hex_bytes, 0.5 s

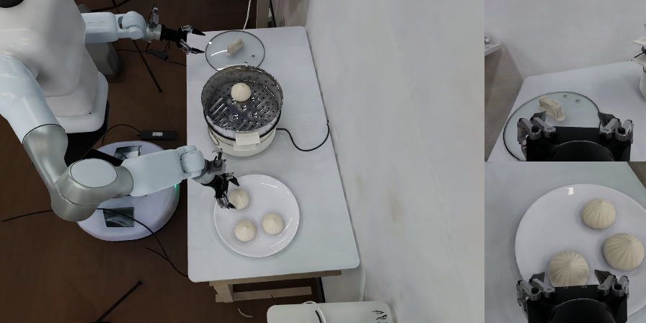R -22 1141 429, 50 87 -7, -13 0 -99, 90. L -170 1063 1115, 93 38 5, -1 15 -99, 90. Camera 1184, 0 89 45, 100 0 0

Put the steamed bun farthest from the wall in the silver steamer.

7F97FF8B67FB7FA7FD8D9800800800800800800000
